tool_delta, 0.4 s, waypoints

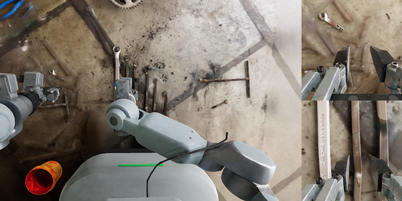R -60 774 18, -1 96 27, 100 0 4, 30. L -321 637 21, 1 96 28, 100 0 -2, 30. Camera 789, 6 100 -4, 100 -6 0

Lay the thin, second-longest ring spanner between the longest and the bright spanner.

R514508447500500500501 L500500500500500500501
